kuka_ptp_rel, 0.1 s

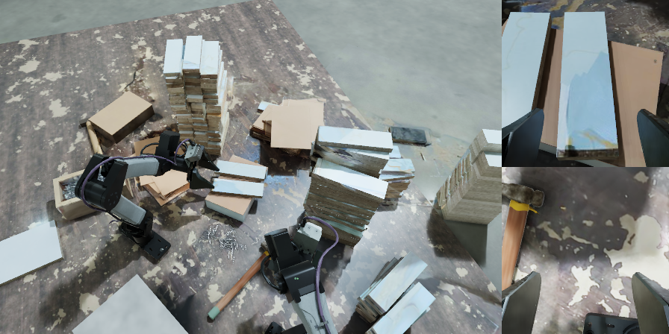R joints 56 52 58 -67 28 40, 153 -193 201, 63 8 -77, 14 -99 1, 69. L joints 13 76 29 8 72 37, 290 218 131, 44 -88 -19, -89 -45 1, 73. Camera -178 -267 1103, 48 33 -81, 58 -82 1

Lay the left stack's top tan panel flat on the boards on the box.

R: GRIP(70.4)
L: PTP_REL {A1 0.00, A2 0.00, A3 0.06, A4 -0.02, A5 -0.01, A6 0.00}
L: GRIP(72.3)
